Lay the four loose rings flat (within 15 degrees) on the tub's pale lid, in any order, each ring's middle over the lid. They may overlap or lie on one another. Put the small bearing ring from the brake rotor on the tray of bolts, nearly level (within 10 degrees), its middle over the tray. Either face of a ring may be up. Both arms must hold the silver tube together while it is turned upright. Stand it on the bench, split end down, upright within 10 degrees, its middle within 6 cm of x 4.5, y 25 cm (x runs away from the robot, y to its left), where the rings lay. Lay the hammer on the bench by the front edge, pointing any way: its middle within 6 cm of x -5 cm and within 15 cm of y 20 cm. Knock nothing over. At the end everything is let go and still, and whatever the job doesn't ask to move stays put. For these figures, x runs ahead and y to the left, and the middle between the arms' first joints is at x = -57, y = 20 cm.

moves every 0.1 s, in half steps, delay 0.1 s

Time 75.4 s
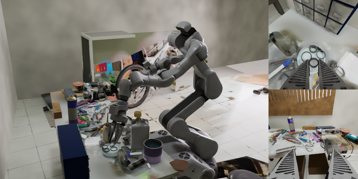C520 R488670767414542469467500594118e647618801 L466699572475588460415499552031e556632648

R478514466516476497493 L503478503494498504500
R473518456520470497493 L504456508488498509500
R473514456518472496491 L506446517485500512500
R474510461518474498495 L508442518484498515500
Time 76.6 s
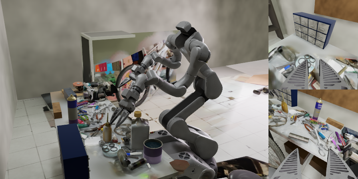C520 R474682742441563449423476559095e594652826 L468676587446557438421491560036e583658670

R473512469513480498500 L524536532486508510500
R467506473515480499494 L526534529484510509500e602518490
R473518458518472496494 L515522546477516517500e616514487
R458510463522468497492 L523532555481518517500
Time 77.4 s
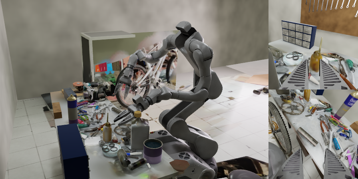C520 R466691725469579447405473515077e546643832 L471684608423532445438483576036e620664672

R466492481512462502495 L511516564535512510505
R459488483511462504494 L510512565535512510506
R457486482509464503500 L511512568535512510500
R458486476510464502495 L510508572535512510505
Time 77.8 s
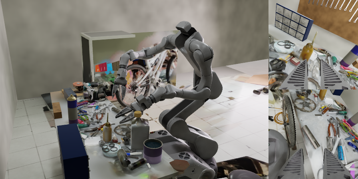C520 R463693721487585449405475483068e530634828 L473686622415537463448456573042e627664679

R460488470510462502500 L510508572533512510500
R463488467508462503494 L509506574533512510505
R469494468508462501500e435470440 L510506572535512510500e531494507
R479510465511464500500e437468434 L509504569535512510506e530492498
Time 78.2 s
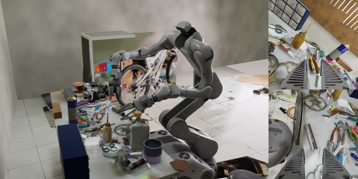C520 R459696717500589454411479459062e519632819 L473686636410537478458437565046e631663684

R472508460509466503500 L511506557531510509500
R484516462509472503500 L508506560532512512505
R502524467508480501500 L509506563535512510500
R503514480504490501500e479478482 L509508563533512510505e522494491
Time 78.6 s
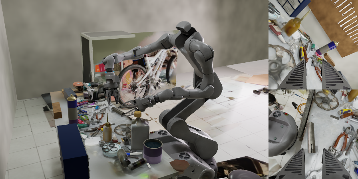C520 R457701711509592462422483440061e510628807 L474686648405532494470419551052e635662685

R501502492e483470506 L506506566533514510500e523494483
R485486501 L509510558533512510505
R492490499 L510506561533512510500
L509506563533512510505
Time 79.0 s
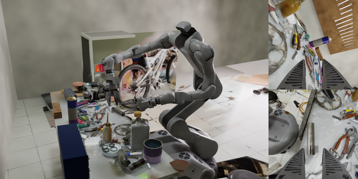C520 R457702709510593463423484438061e508625805 L475686661403523509481407531057e638661684

Re488474509 L507506556531512509500e510498484
Re486468510 L505506538521508506500e510498478
R485486501 L506508525513506505500
L506504525515506505500
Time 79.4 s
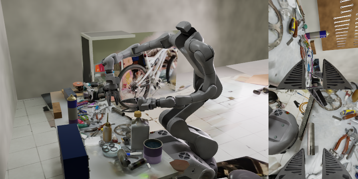C520 R457702709510592463424483438061e506622806 L476686671403514519489402514060e639661682

R504504501 L505504527514506503500
R504504501e489472507 L504502525511504504500
R502504501e486468508 L501498520509504503500
R487488500 L502502518508504503505e502500488
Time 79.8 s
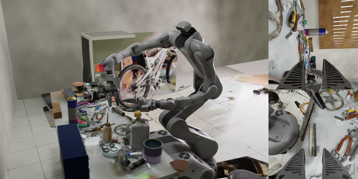C520 R458703709510593464424484437061e506620807 L476686676403509523492400506060e639661682

L502502513506504502505e503500486
R504504501 L501502509506502502500
R504504501 L500500511508502503500
Re490474503 L502500513506502502500
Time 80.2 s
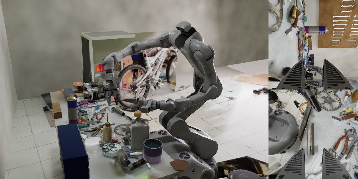C520 R457701709510592463424483437061e505618808 L476686678403506525494400501063e639661680

Re490476503 L501500509
R488488498 L501500504
R501500498 L501500504
R506506502 L501500504
